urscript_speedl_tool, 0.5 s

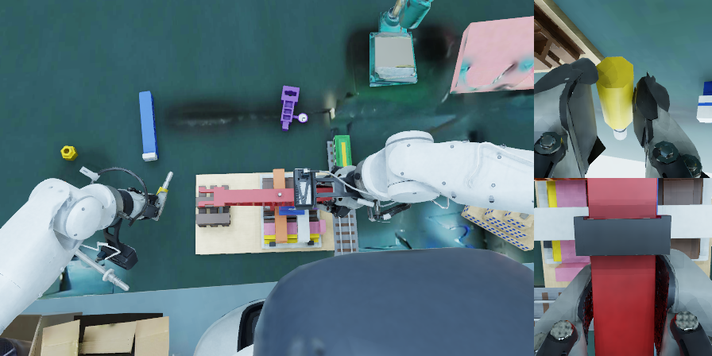R 105 908 203, -51 86 -1, -2 0 100, 28. L -237 969 207, 37 90 23, -88 25 41, 18. Camera 1050, 0 97 26, 100 0 0

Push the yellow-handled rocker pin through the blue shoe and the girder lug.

speedl(in_tool([0.000, 0.000, 0.000, 0.00, 0.00, 0.00]), a=5) # right
rq_move(255) # right
speedl(in_tool([0.003, -0.114, 0.015, 0.15, -0.08, -0.16]), a=5) # left
rq_move(255) # left
